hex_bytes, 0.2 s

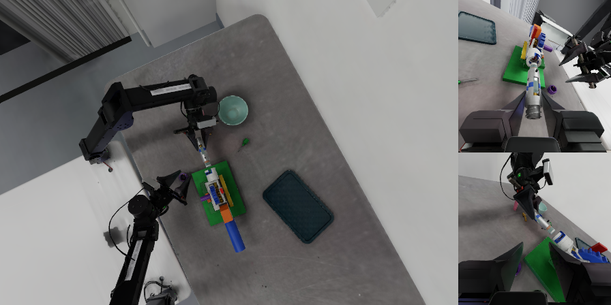R -166 830 5, 57 38 72, 80 -43 -41, 49. L -107 846 115, 13 46 -88, -86 -39 -33, 27. Camera 936, 0 99 11, 100 0 0

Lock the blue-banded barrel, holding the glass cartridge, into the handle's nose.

8078027FD8008008006C9820800840800800800FFF
